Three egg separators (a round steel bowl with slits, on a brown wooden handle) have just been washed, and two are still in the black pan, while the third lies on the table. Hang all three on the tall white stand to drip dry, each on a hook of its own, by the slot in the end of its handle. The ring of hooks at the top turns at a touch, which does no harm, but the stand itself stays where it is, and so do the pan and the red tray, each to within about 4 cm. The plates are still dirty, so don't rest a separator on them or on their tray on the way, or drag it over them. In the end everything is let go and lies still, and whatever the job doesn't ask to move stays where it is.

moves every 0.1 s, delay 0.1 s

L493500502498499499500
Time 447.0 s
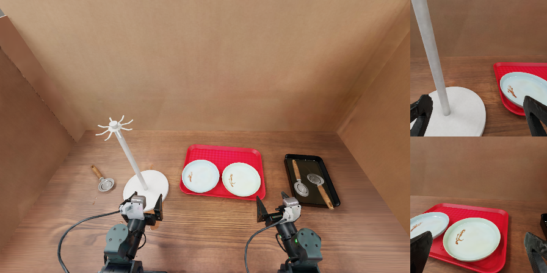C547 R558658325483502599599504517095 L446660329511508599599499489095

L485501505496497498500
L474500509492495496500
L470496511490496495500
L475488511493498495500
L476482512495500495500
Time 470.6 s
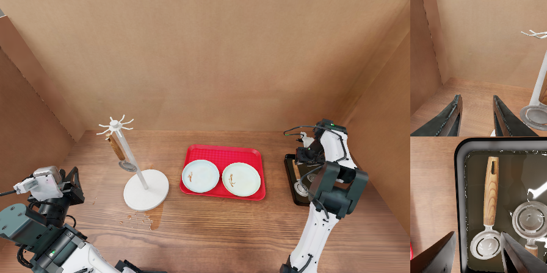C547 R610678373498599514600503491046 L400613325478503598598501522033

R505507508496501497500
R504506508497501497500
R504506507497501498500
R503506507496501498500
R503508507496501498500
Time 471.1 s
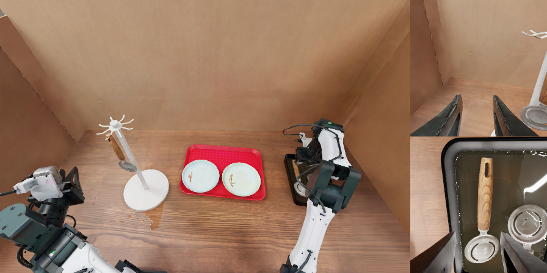C547 R613681374500600508600501491046 L400613325478503598598501522033

R503507507497501498500
R501504505
R500501504
R500500503
R499500503
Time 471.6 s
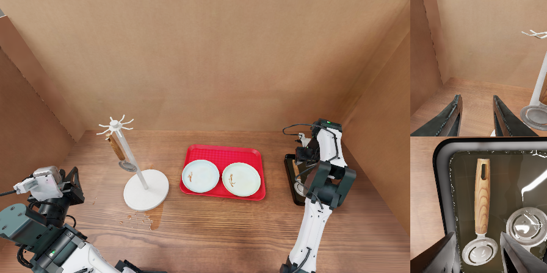C547 R614682375500600505600501490046 L400613325478503598598501522033

R499500502
R499501502
hold
hold
hold
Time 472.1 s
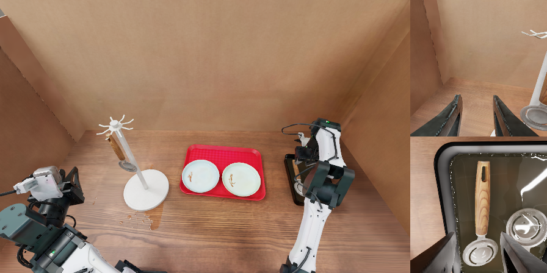C547 R613682376501600505599499490046 L400613325478503598598501522033

hold
hold
R500504501500500500495
R501509502499500500495
R502520504497501501495
R503529506495501502500
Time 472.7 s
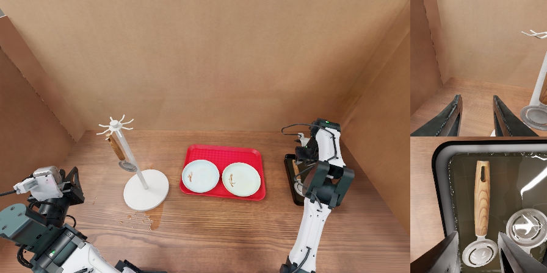C547 R614684376501600504599499490041 L400613325478503598598501522033

R502524505496501502500
R502522504
R502515504500501500500
R502514503500501500500
R501514501
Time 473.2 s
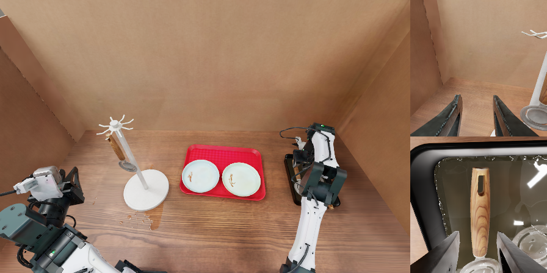C547 R614692378500600500599500489039 L400613325478503598598501522033

R500517499
R500516499
R500515498
R499512496
R499511496
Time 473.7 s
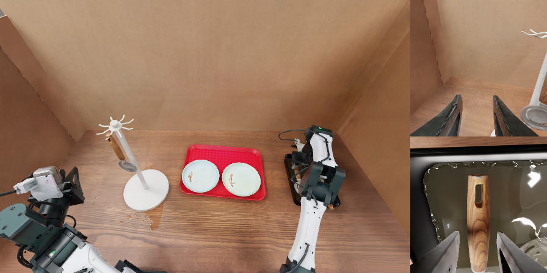C547 R615697379500600501599500488039 L400613325478503598598501522033

R499513496
R499509496
R499506496
R499506496
R499505496
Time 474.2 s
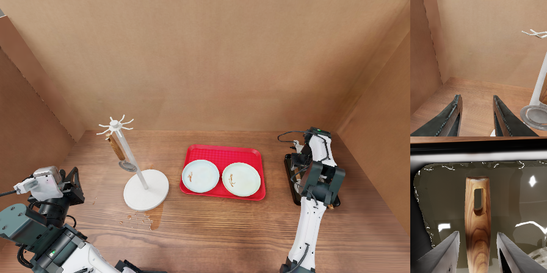C547 R615700379499600500599501488039 L400613325478503598598501522033

R500501497
R500500498
R500500498
R500500498
R500500498
R500498499
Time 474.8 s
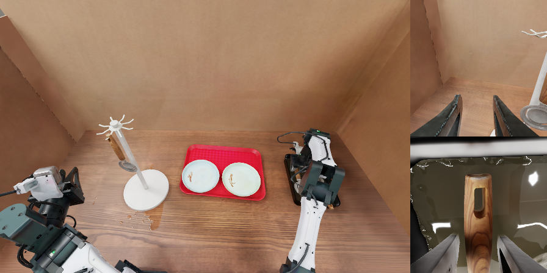C547 R615701379499600499599501488039 L400613325478503598598501522033

R500498499
R500498499
R500498499
R500498499499500500495
R500498499499500500495
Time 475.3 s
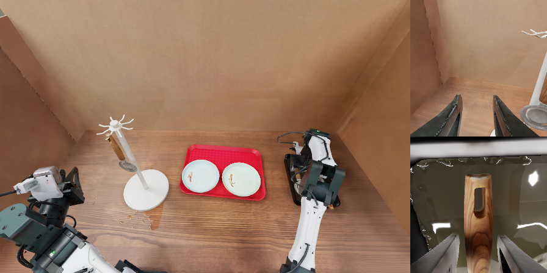C547 R615701379499600499599501488038 L400613325478503598598501522033

R500498501500500500494
R501498502501500500494
R501498502501500500494
R501498502501500500494
R501498502501500500494
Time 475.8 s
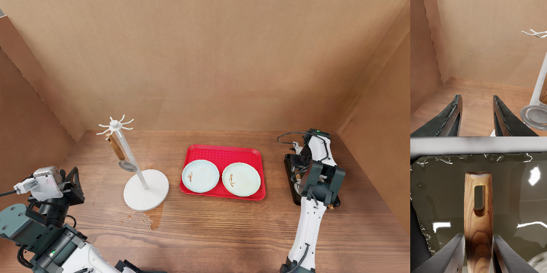C547 R614701378499600499599501488027 L400613325478503598598501522033

R501498502501500500494
R501498502501500500494
R500499501501500500495
R500500500500500500495
R500497499500500500507
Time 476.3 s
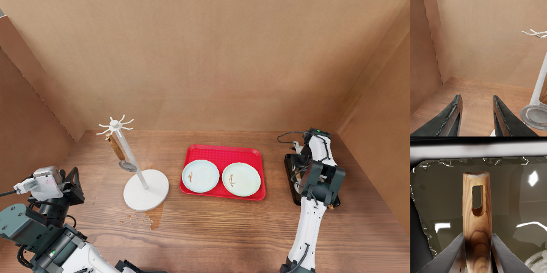C547 R615701379499600499599501488024 L400613325478503598598501522033

R500494500
R500482500501500500500
R501470502504500499500
R501459504507500498500
R501448503509500497500
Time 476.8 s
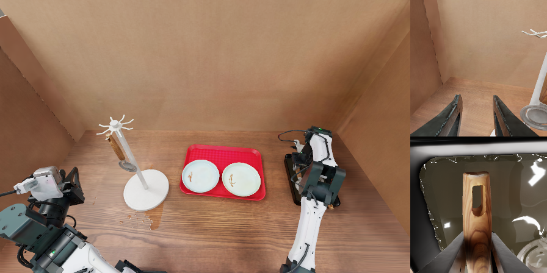C547 R614698378499600498599501488024 L400613325478503598598501522033

R502442505511500496500
R503443507512500496500
R502459505509500497500
R501476503505500498500
R500485501503500499500
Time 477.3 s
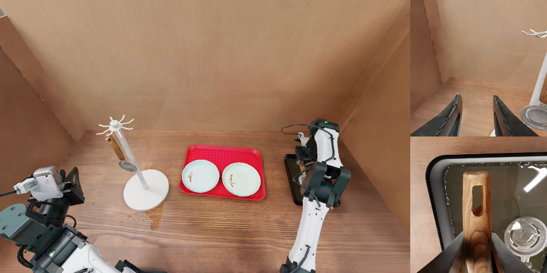C547 R615685379502600506599499488024 L400613325478503598598501522033

R501487501503500499500
R501488501
R500488501
R500489501
R500489501
R500490501
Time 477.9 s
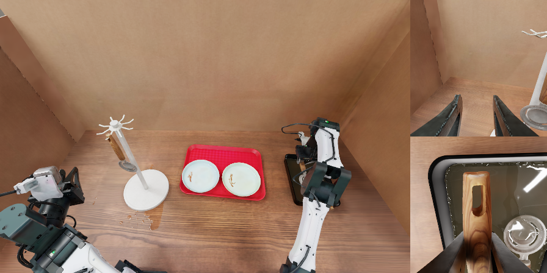C547 R615683379502600506599498488024 L400613325478503598598501522033

R500495499
hold
R500504499
R499504499
R499504499
R500504499
R500504499
R499504499
R500503499
R500503499
R500503499
R500503500
R500503500
R500503499
R500503500
R500503500
R492498499501498501500
R485494497503497502500
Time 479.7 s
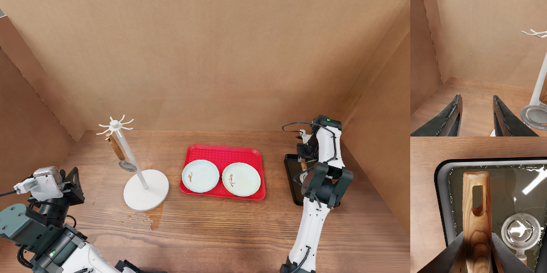C547 R615681379503600508599498488024 L400613325478503598598501522033

R468480494507494504500
R453460495513491506500
R440446495518488508500
R434444494519486509500
R432450491517486511500
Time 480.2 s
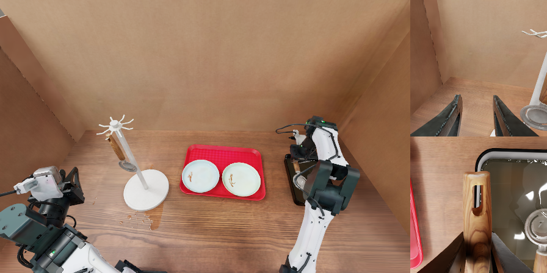C547 R601675376497599517600504496024 L400613325478503598598501522033

R433456490516486511500
R433459490516486512500
R433458489516486512500
R432456489516486512500
R432456488516487512500
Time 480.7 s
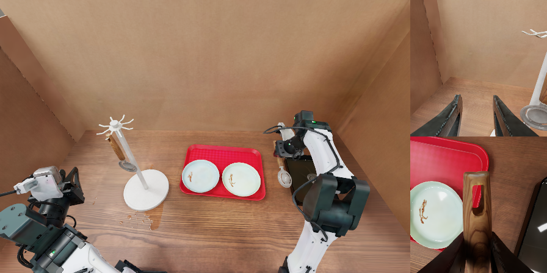C547 R576659373482592535598513517024 L400613325478503598598501522033

R433457487515487513500
R434457486514488513500
R442462488512489512500
R449467489511491511500
R455472489509492510500
